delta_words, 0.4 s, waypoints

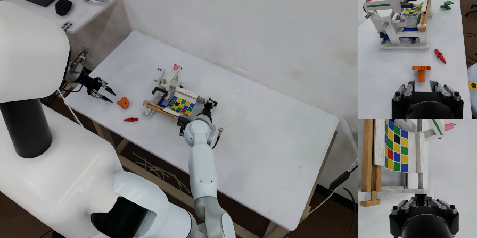R 118 1069 784, 24 49 84, 23 -87 45, 21. L -334 1132 866, 66 74 -11, -31 15 -94, 39. Camera 1183, -2 84 55, 100 2 0

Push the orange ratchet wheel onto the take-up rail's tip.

R tipaway 0 close 4 L right 35 down 37 near 5 tipnear 1 tipright 1 close 6
